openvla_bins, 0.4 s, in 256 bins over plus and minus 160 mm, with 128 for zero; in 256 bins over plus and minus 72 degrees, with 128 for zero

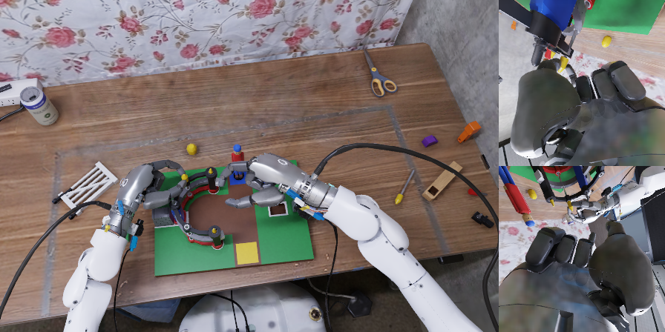R -48 57 841, -79 43 44, 36 90 -23, 30, tips -67 -145 225, -65 -185 227, -24 -140 128, -9 -151 127, 10 -155 115. L -163 29 983, 82 -1 57, -30 -85 43, 11, tips -62 162 204, -63 183 206, -31 151 116, -11 156 108, 6 158 101. Camera 1037, 0 -45 -89

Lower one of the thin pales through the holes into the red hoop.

128 128 128 128 128 128 87 128 128 128 128 128 128 128 128 128 128 128 128 128 128 128 128 128 128 128 128 128 11 128 128 128 128 128 128 128 128 128 128 128 128 128 128 128
